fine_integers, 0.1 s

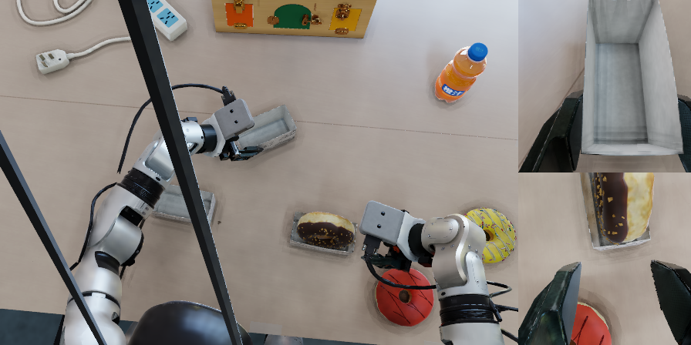R 270 -189 88, -1 52 -86, 99 -10 -8, 51. L 416 50 40, 46 -62 -64, -80 -60 1, 54. Camera 94 -48 917, 28 7 -96, 25 -97 0
27036,-18907,8776,-20132,-17741,-4814,5109,41624,5011,3959,22713,-11340,10633,5368

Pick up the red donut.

26592,-20792,8251,-21031,-17141,-4000,4960,41813,5203,3988,22760,-11443,10650,5054
